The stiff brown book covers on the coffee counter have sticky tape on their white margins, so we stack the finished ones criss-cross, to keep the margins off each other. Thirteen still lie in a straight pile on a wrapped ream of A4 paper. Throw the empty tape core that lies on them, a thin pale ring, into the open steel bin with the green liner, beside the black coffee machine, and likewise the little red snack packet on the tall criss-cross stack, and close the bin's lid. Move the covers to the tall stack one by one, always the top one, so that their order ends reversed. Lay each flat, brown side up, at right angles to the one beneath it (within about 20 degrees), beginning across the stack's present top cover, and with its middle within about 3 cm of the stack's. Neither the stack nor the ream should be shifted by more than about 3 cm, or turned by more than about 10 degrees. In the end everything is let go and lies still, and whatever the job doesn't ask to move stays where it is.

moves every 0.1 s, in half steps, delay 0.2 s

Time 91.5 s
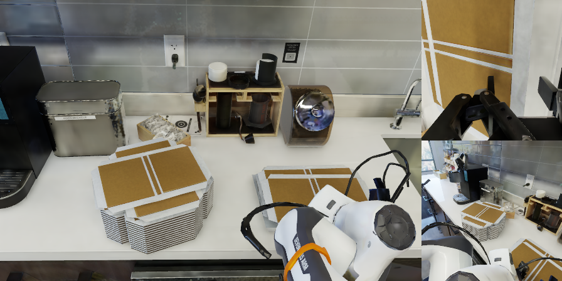C538 R569679395498577564502564423055e517593257

hold
hold
hold
hold
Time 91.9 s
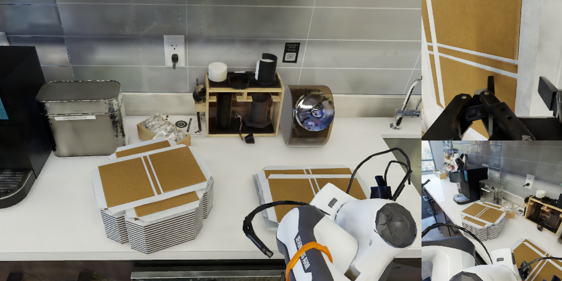C538 R570678397498577564503564423055e518594258

hold
hold
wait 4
R497500497500500500460
R497500497500500500460
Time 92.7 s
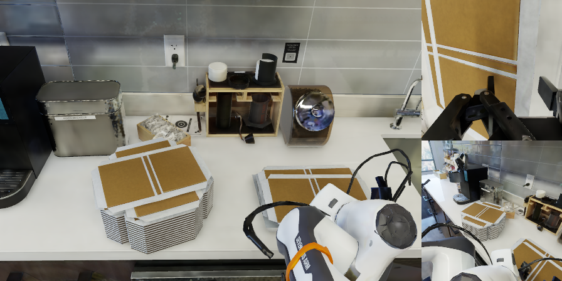C538 R570679397498577564502564423055e518595258

R497500497500500500460
R497500497500500500460
R497500497500500500469
R496504495498500501474
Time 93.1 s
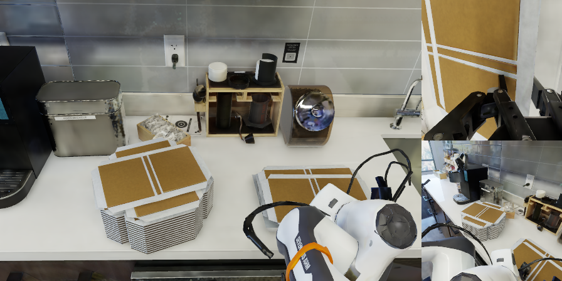C538 R570678397498576564502564424029e518595258

R495508494498500501474
R495508494498500501475
R495508494
R495508494
R495508494
R496508495
R484490493
R472470492
